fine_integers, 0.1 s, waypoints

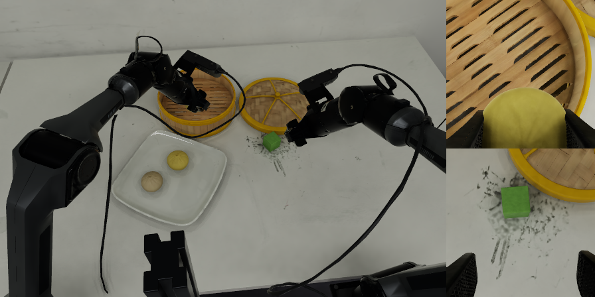R 340 -218 149, 48 19 -86, 42 -91 3, 61. L 485 16 112, 38 -34 -86, -67 -74 0, 45. Camera -114 4 721, 59 -6 -81, -10 -99 0
33958,-21756,14862,-28800,-6411,-8101,6060,48529,1569,11165,26663,-10307,7415,4524

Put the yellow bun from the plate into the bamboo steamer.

36864,-20147,12170,-28757,-7214,-6736,5982,51634,1768,10239,27471,-8348,8105,10
